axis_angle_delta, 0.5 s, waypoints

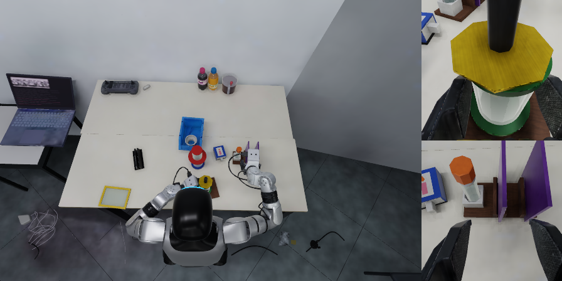R 329 -239 125, 69 -2 -72, -4 -100 0, 55. L 233 -30 63, 33 -86 -39, -93 -36 2, 52. Camera -102 -35 1129, 48 -2 -88, 0 -100 2

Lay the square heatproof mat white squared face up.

right position: -1.7 6.3 -2.1; rotation: 0.11 0.30 0.95 17.4; gripper: 6.0
left position: 0.7 6.3 2.0; rotation: -0.23 -0.23 0.94 3.7; gripper: 1.1
